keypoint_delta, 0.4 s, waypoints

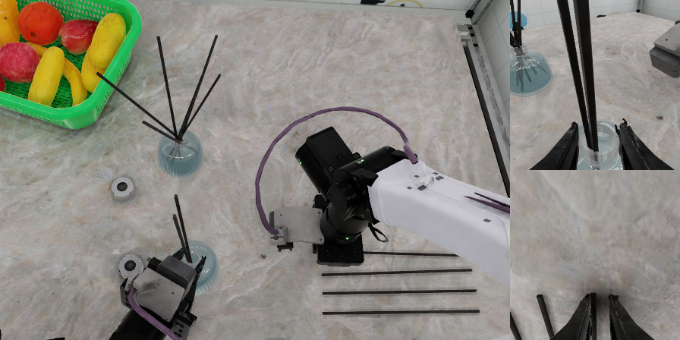R 176 695 221, 1 100 -1, 1 1 100, 13. L -33 634 175, 46 21 86, 88 1 -47, 28. Camera 708, 8 89 45, 100 -9 0

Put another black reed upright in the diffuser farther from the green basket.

R506514490514497491513501466 L500500500491500505509500495
